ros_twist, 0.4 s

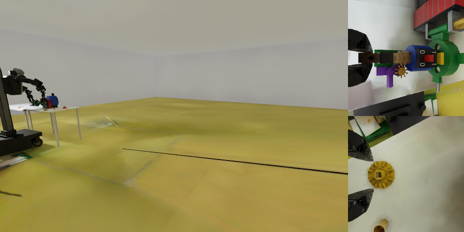R 266 -348 82, 1 0 -100, 91 -42 1, 53. L 334 184 122, -4 -50 -86, -99 10 -1, 18. Camera -1644 -3842 562, 90 38 -21, 39 -92 0

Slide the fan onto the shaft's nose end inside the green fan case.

right_twist: {linear: {x: 0.000, y: -0.008, z: -0.007}, angular: {x: 0.00, y: 0.00, z: 0.01}}
right_gripper: {position: 0.053}
left_twist: {linear: {x: 0.000, y: 0.000, z: 0.000}, angular: {x: 0.00, y: 0.00, z: 0.00}}
left_gripper: {position: 0.005}
